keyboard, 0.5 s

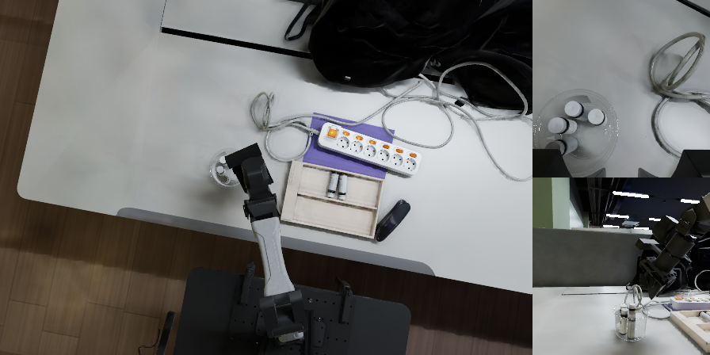R -50 1382 111, -21 80 57, 92 -4 40, 33. Camera 1508, -1 100 7, 100 1 0

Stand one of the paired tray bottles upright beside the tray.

> d121 f27 s36 i4 e18 x1
